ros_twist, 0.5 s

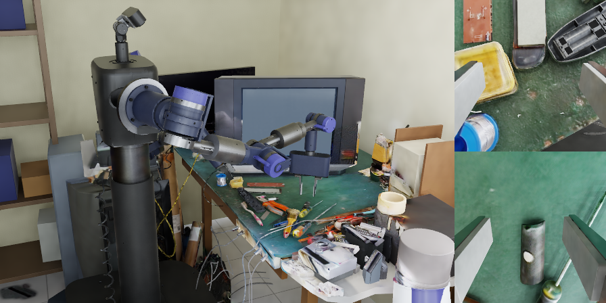R 634 -118 44, 0 1 -100, 76 -65 0, 47. L 383 92 87, 53 -18 -83, -46 -88 -10, 62. Camera -344 -1654 876, 35 87 -34, 93 -38 0

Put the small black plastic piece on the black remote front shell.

right_twist: {linear: {x: -0.032, y: -0.042, z: -0.005}, angular: {x: 0.00, y: 0.00, z: 0.00}}
right_gripper: {position: 0.034}
left_twist: {linear: {x: 0.000, y: 0.000, z: 0.000}, angular: {x: 0.00, y: 0.00, z: 0.00}}
left_gripper: {position: 0.062}
